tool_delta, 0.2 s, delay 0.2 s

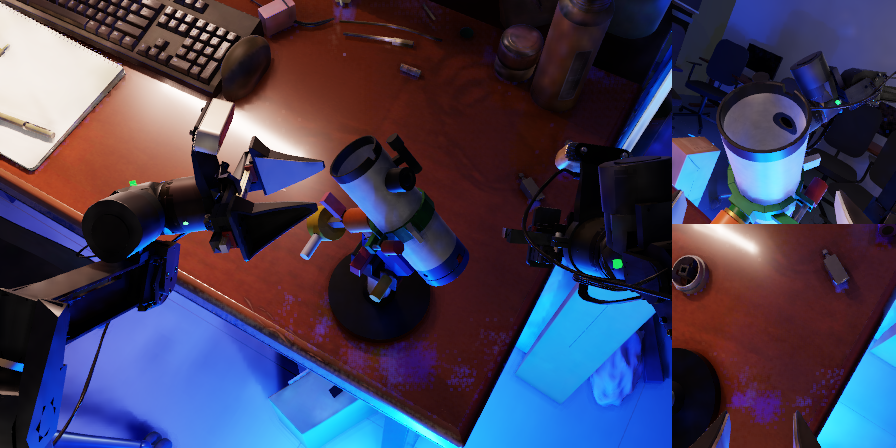R 214 721 378, -22 79 57, 96 27 0, 32. L -46 620 381, 98 -22 2, -7 -42 -91, 73. Camera 879, -3 88 48, 100 3 0

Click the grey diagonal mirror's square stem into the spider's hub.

R518535556503502473501 L499500500500500499501
